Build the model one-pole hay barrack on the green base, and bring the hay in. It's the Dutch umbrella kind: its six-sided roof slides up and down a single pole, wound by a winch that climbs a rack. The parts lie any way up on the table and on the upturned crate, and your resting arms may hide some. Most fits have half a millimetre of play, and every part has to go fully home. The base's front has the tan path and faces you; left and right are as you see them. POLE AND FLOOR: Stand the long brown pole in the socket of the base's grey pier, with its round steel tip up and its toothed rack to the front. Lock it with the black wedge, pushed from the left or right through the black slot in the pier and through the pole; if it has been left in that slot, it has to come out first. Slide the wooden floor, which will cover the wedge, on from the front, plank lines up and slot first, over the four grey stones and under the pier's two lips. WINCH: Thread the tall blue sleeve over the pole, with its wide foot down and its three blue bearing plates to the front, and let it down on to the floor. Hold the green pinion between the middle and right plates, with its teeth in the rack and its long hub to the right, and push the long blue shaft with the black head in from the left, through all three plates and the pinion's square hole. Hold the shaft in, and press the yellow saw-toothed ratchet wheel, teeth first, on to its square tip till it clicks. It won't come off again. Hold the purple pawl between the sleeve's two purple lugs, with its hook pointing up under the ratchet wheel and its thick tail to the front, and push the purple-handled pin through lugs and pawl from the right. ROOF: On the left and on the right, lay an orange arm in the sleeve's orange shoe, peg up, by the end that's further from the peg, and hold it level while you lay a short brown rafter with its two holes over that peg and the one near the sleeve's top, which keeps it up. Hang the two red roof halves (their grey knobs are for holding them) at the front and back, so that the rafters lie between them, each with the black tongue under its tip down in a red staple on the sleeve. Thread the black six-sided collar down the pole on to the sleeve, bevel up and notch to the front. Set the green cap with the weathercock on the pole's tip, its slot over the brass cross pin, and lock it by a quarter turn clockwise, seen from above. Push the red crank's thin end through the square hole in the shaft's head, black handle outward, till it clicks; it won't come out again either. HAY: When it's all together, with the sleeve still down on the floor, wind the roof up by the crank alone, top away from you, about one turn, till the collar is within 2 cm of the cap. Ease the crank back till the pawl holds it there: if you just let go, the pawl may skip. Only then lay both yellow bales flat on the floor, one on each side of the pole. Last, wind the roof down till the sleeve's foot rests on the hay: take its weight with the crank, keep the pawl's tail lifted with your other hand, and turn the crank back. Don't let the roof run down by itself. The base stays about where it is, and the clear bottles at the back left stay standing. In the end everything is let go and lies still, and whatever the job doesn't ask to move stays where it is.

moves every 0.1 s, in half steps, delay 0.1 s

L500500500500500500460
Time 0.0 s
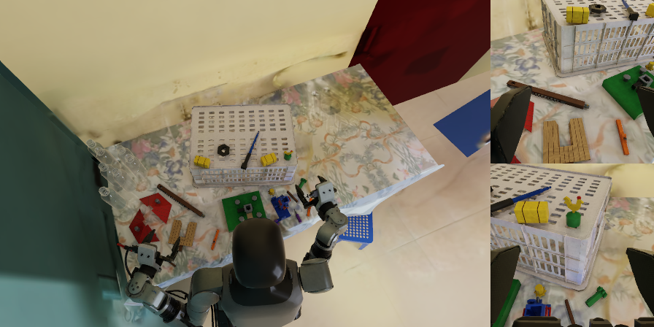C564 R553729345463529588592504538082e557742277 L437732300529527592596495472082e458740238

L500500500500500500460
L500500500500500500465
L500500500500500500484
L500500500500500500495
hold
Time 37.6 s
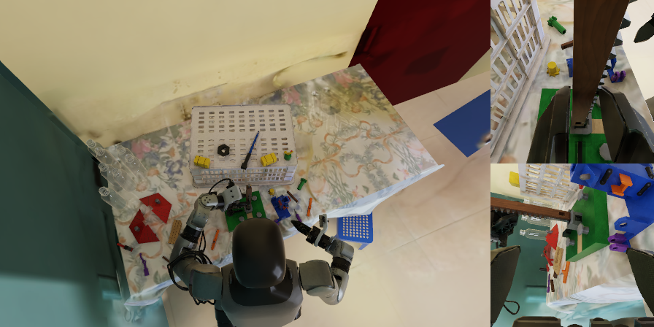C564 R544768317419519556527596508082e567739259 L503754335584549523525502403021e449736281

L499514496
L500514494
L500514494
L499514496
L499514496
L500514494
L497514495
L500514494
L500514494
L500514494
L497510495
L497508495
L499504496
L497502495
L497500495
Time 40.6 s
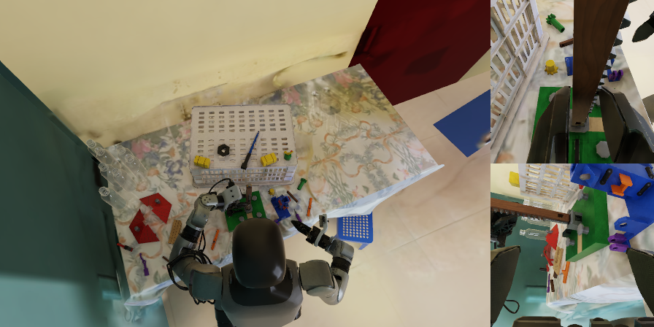C564 R544768317419519556527596508082e567739259 L503753334584550522525500403021e449736282

L500500500
L502502501
L502506501
L500508500
L500512500
L500516500
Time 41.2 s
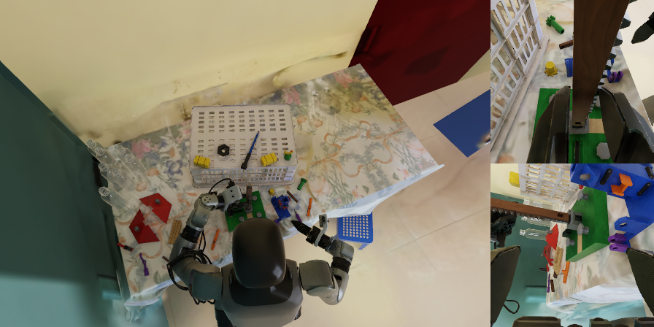C564 R544768317419519556527596508082e567739259 L503753335584549522525500403021e449736282

L500520500
L501518498
L501514498
L501514498
L499514496
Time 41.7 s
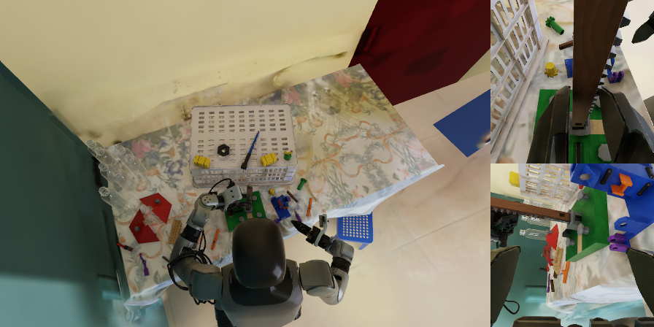C564 R544768317419519556527596508082e567739259 L504754335585548522524501403021e449736282

L499514496
L497514495
L495514494
L495514494
L495514496
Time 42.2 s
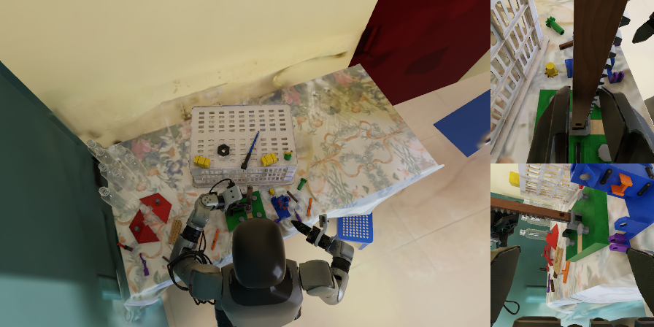C564 R544768317419519556527596508082e567739259 L504754335585548522524501403021e449736281

L494514498
L496514499
L496514499
L497514497
L497514497
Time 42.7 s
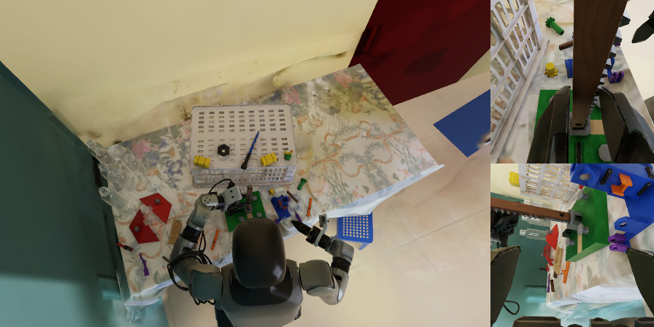C564 R544768317419519556527596508082e567739259 L504754335585548522524501403021e449736281

L497514497
L497514497
L497514497
L497512497
L497512497
L496510499
L496510499
L496510499
L496510499
L496510499
L496510499
L496510499
L496510499
L494502498496498499490
L493494496
L493494496
L496490499
L498494499
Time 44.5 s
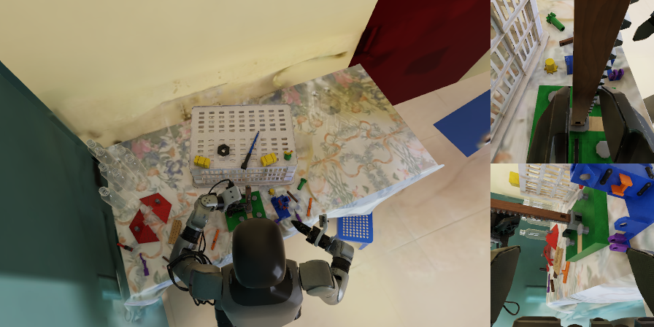C564 R544768317419519556527596508082e567739259 L503755334584549523526499404021e449736281

L500496500
L500498500
L500502500
L499504502
L499506502
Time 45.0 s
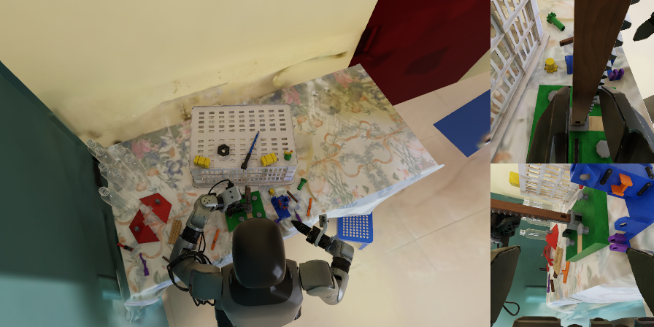C564 R544768317419519556527596508082e567739259 L503755334584549523527499404021e449736281

L500508500
L500506500
L502502501
hold
L503498499
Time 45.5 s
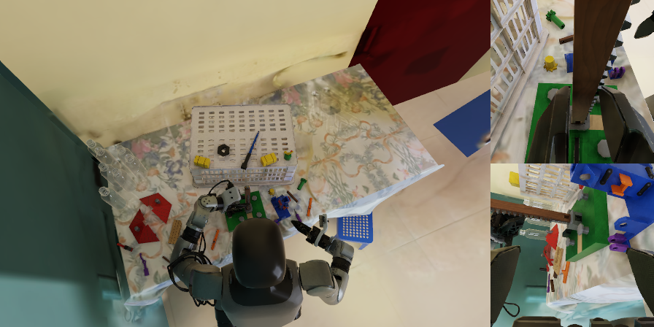C564 R544768317419519556527596508082e567739259 L503757334584549522526499404021e449737280

L503498497
L501498496
L501496496
L499496497
L497496501
L499496504
L499496504
